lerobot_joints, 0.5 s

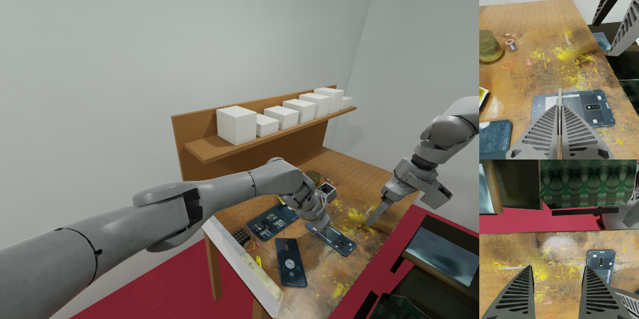R joints 75 -56 -154 -77 -106 42 -40, 544 -458 102, 14 10 -98, -58 81 0, 94. L joints -12 -3 76 -68 -66 54 12, 552 -288 41, 33 -51 -79, -86 -51 -3, 4. Base. Camera 46 27 618, 87 0 -50, 0 -100 0
{"right_j1.pos": 75.0, "right_j2.pos": -55.7, "right_j3.pos": -154.0, "right_j4.pos": -77.2, "right_j5.pos": -105.9, "right_j6.pos": 42.0, "right_j7.pos": -39.8, "right_grip.pos": 78, "left_j1.pos": -11.7, "left_j2.pos": -2.6, "left_j3.pos": 75.9, "left_j4.pos": -67.7, "left_j5.pos": -66.2, "left_j6.pos": 53.9, "left_j7.pos": 12.1, "left_grip.pos": 4, "forward.pos": 0.0, "left.pos": 0.0, "turn_left.pos": 0.0}

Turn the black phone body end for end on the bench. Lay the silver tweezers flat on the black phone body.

{"right_j1.pos": 75.2, "right_j2.pos": -55.8, "right_j3.pos": -154.0, "right_j4.pos": -77.3, "right_j5.pos": -105.9, "right_j6.pos": 42.0, "right_j7.pos": -39.6, "right_grip.pos": 80, "left_j1.pos": -11.9, "left_j2.pos": -5.1, "left_j3.pos": 76.6, "left_j4.pos": -64.3, "left_j5.pos": -65.3, "left_j6.pos": 52.8, "left_j7.pos": 11.2, "left_grip.pos": 0, "forward.pos": 0.0, "left.pos": 0.0, "turn_left.pos": 0.0}
